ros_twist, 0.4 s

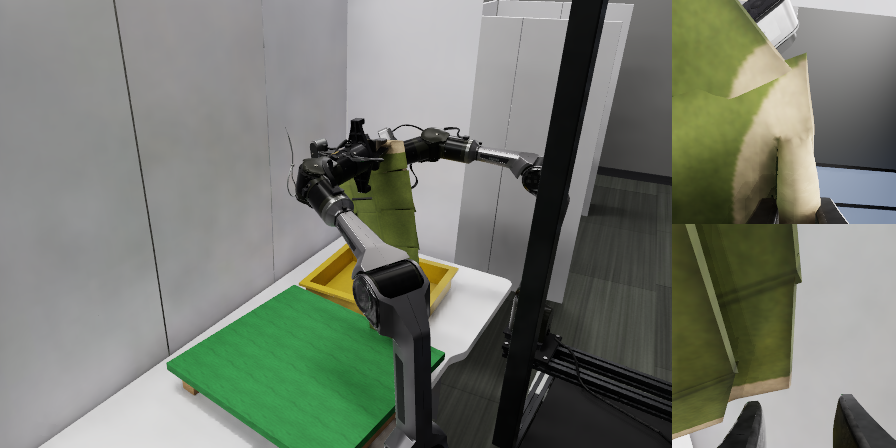R 415 -122 432, 63 74 -22, 65 -36 66, 22. L 285 -46 535, -4 -100 4, 10 4 99, 11. Camera -238 874 866, 51 -74 -43, -82 -57 0

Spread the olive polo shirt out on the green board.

right_twist: {linear: {x: 0.013, y: 0.016, z: -0.005}, angular: {x: 0.00, y: 0.00, z: 0.00}}
right_gripper: {position: 0.021}
left_twist: {linear: {x: 0.000, y: 0.000, z: 0.000}, angular: {x: 0.00, y: 0.00, z: 0.00}}
left_gripper: {position: 0.000}
